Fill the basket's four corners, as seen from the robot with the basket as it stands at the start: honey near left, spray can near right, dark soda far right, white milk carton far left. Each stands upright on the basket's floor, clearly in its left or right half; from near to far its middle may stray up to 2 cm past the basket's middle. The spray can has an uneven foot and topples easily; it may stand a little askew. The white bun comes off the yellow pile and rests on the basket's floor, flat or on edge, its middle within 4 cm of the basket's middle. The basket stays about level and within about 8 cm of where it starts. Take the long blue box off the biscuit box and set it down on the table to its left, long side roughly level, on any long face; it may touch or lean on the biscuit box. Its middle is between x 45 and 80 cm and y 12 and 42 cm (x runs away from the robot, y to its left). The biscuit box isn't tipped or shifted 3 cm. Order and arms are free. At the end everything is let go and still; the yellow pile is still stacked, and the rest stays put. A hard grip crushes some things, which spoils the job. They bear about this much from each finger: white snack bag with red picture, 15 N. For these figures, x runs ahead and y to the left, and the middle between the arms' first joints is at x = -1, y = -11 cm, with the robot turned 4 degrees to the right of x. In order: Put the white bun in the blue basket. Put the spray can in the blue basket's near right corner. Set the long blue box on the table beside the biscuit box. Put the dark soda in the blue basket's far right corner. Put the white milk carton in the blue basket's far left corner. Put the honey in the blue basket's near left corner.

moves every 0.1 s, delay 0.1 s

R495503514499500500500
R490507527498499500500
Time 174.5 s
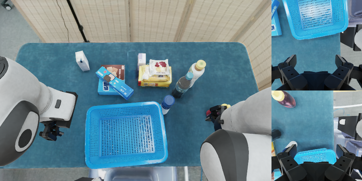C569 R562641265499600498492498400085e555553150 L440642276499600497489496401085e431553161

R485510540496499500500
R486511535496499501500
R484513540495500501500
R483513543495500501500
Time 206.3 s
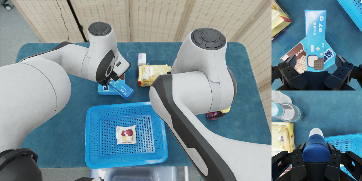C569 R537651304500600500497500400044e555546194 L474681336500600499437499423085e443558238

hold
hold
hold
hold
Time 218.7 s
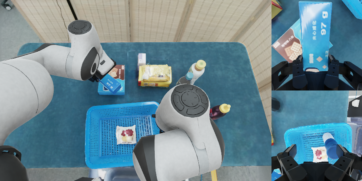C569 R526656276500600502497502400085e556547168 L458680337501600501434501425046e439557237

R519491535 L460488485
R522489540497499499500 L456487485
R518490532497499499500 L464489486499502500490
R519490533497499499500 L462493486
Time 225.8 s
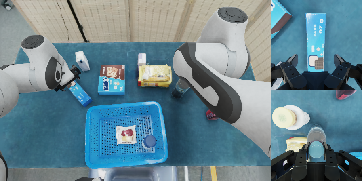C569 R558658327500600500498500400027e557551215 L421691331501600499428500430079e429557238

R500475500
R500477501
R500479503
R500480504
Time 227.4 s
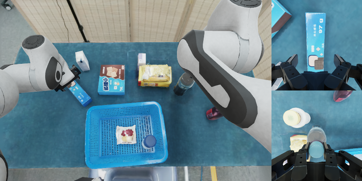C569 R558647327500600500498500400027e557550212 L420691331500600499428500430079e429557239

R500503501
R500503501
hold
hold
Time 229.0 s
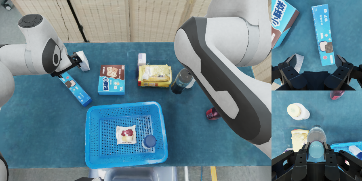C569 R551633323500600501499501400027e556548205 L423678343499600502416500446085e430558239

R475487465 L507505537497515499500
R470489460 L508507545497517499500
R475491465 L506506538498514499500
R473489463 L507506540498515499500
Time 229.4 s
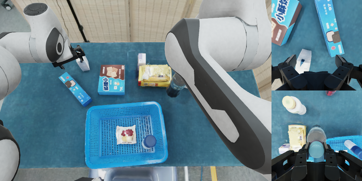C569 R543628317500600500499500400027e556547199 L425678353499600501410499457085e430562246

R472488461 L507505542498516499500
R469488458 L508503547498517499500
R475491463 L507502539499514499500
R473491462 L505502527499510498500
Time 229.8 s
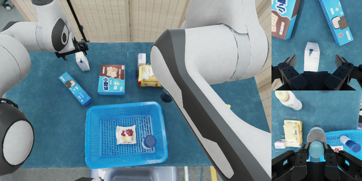C569 R536625311501600500499500400027e555546193 L426679363498600501405499468085e429569253

R471491460 L502502514499506498500
R467490458 L501500506498505498500
R473493464 L501497502498504499500
R472499463 L502496501499503499500
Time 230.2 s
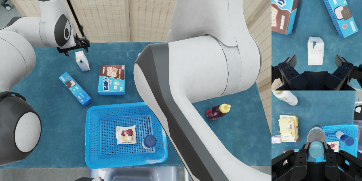C569 R527621302502600500499500400027e554545186 L427681370499600501404499473085e429574258

R472506462 L502496500499503499500
R468511458 L502497500499503499500
R472524463
R478535469
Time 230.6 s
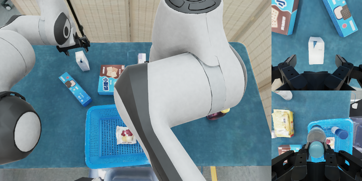C569 R518622294502600499499500400027e554545180 L428680370499600500403499476085e429574258

R485545477501502502490
R493536484501502502490
R497538488501502503490
R499539492501502503490
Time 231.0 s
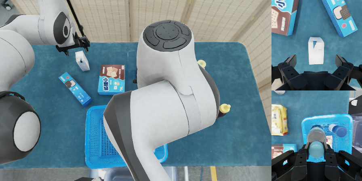C569 R513631288502600499500499400027e554546178 L427679370500600500403499476085e429574258

R498543494501502503490
R498538494500502502490
R497535494
R496530495
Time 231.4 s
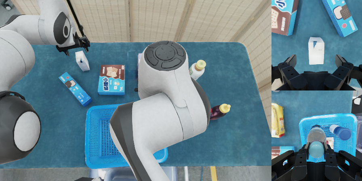C569 R514643287502600500499500400027e553545180 L428680370500600499403499476085e429574258

R496526496
R497523496
R498520496
R498517496
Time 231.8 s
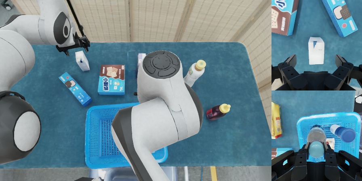C569 R514650287502600499499499400027e553545183 L428680370500600500403499476085e429574258

R498515496
R498514496
R499513496
R499513495
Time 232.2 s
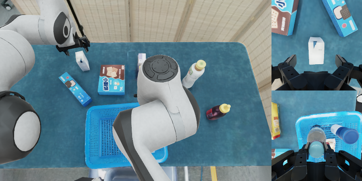C569 R513654287501600499499499400027e552545185 L428680370500600500403499476085e429574258

R499511495
R499508495
R499505496
R499504496
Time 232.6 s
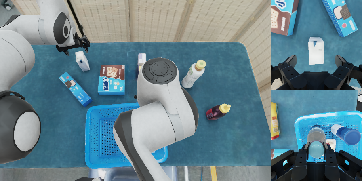C569 R513656287501600499499499400027e552545186 L428680370500600500403499476085e429574258

R499503496
R499503496
R499501496
R499500497
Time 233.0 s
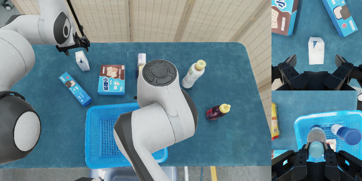C569 R513657287501600500498500400027e552545186 L428680370500600500403499476085e429574258

R500499497
R500499497
R500499498
hold
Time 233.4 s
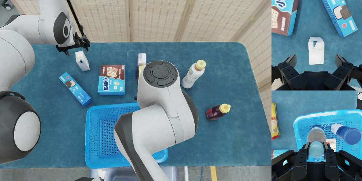C569 R513657287500600500497500400027e552545185 L428680370500600500403499476085e429574258

hold
hold
hold
hold
R500499501500499500533 L500510500500499500485
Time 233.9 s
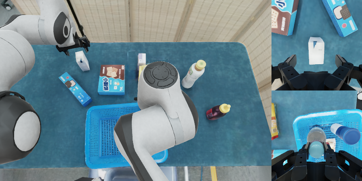C569 R513657286500600500497500400027e552545185 L428680370500600500403499476085e429574258

R500499500500499500533 L499520500500498500485
R500499500500499500533 L499527500500498500488
R501501500500499500524 L499530501
R501499499499500500516 L499529502
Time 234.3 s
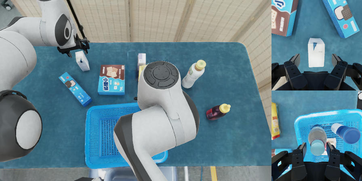C569 R513656287500600501498501400044e553545184 L428682370500600499403499476070e428575259

R501495499498500500507 L499526502
R501482498 L499522502
R501470498 L498518502
R502460499 L498514501
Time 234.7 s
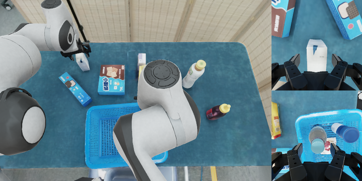C569 R513654287500600502498502400060e553545183 L428690370500600498403500475070e428578261

R502458499 L498510501
R502468499 L498507501
R502483498 L498505501
R502495498 L498503501
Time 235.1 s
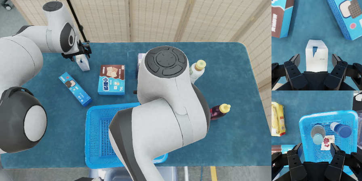C569 R512641287500600503497503400060e554546177 L428693370500600498403500475070e428580262

R503502499497499500500 L498503501502499500460
R503504499497499500500 L499503500501500500460
R502504499497499500500 L499503499501500500460
R502504499497500500500 L500502499500500500460
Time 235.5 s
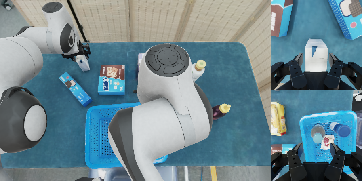C569 R513640286500600502498502400060e554546176 L427693370500600499403500475053e428580262

R502504500 L500500500500500500460
R501503501 L500499500500500500461
R500503502 L500499500500500500462
R499501502 L500499500500500500463
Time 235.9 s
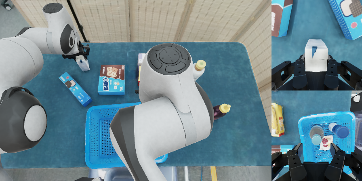C569 R513640286500600501498501400060e554546177 L427694370500600500403500475038e428580262

R498500502 L500499500500500500463
R499499501
hold
hold
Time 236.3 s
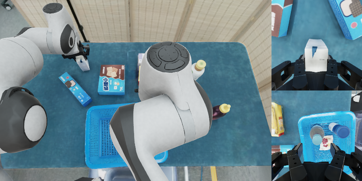C569 R513641286500600500498500400060e554546178 L427694370500600500403500475038e428580262

hold
L500491500
L500485500
L500480500
L500476500
L500475499
L500476497
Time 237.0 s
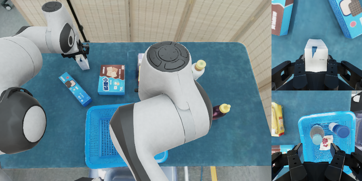C569 R513641286500600500498500400060e554546178 L427692371500600501403500475037e428579262

L500478496
L501480496
L501480496
L501482496
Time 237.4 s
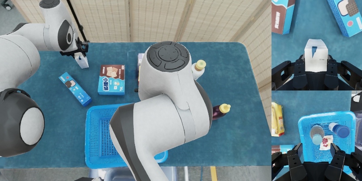C569 R513641286500600500498500400060e554546178 L427688371500600501403500475037e428577261

L501485496
L501487496
L501489496
L501490496
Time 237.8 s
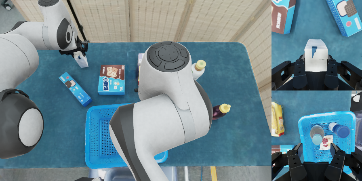C569 R513641286500600500498500400060e554546178 L427686371500600501403500475037e428577260

L501490496
L501491497
L501493499
L501496500
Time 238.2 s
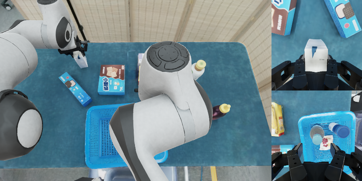C569 R513641286500600500498500400060e554546178 L427685370500600500403500475037e428576259

hold
L502502501
L502502501
L501502501
L501502501
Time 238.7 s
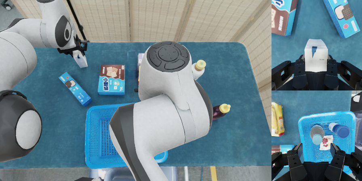C569 R513641286500600500498500400060e554546178 L427683370500600500403500475037e428575259

L500502501
L500502501
L500502501
L500502501
L500502502
L500502502
L500501502
L500500502
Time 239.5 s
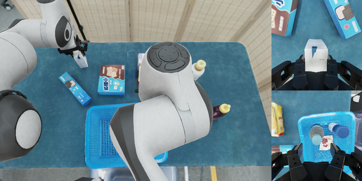C569 R513641286500600500498500400060e554546178 L427684369500600499403500475037e428575259

L500499502
hold
hold
hold
hold
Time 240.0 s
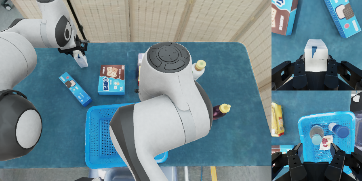C569 R513641286500600500498500400060e554546178 L428684370500600500403500475037e428576259

hold
R513504503500500500525 L504492489
R528508504500500500525 L509482478500501500490
R541511506500500500522 L513473467500502500490
R538509507501499500513 L512473467
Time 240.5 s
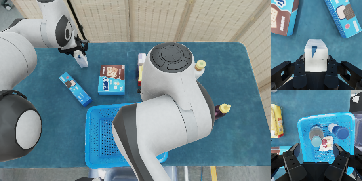C569 R516642286500600499497499400076e554546178 L429683369501600500403500475037e428575258

R541509508 L513474458
R541509508 L514477451500502501490
R546511508502497499500 L516480444
R540509507502498499500 L513484450
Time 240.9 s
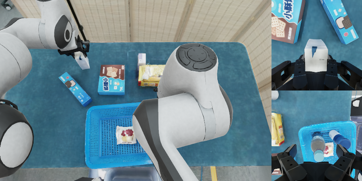C569 R527645288499600499496499400085e555546177 L433676362501600499403501478037e430568252

R541510507501498499500 L514484449501501501490
R543510507501498498500 L515484448
R546511508501497498500 L517483445502501501490
R540510507502497498500 L514486452
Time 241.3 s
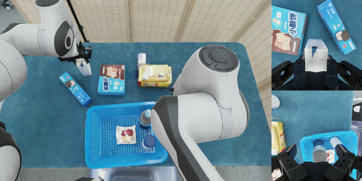C569 R536647289499600499496499400085e556546177 L437673352501600498402500480037e431561244

R541511508501497499500 L515485450
R542512508501497499500 L515485449502500501490
R546513510501498499500 L516484445
R540512510 L513487453
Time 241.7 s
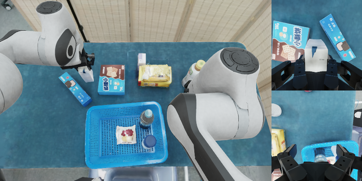C569 R549650290498600499496499400085e557546178 L443669340501600497402500482037e433555234

R541513510501498498500 L513486452503500501490
R543514510500497498500 L514486450503500501490
R547516511500497498500 L516485446503501501490
R541514510500497498500 L513488453503500501490
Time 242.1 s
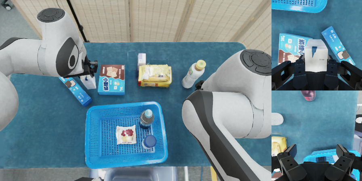C569 R559652291498600500496500400085e558545180 L447665329501600497401500484037e435550224

R542514510500497498500 L513487452503500501490
R544514511500497498500 L513487451503500501490
R548514512500498498500 L514486447
R542512511 L512488453
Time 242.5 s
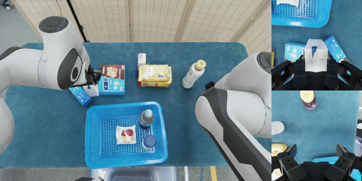C569 R570656292498600500496500400085e559545183 L452661318500600498401500486037e436547213

R544513512 L512488451502500501490
R545513514500497498500 L512488449
R550513515500497498500 L514487444501500500490
R544512514499497498500 L511489451
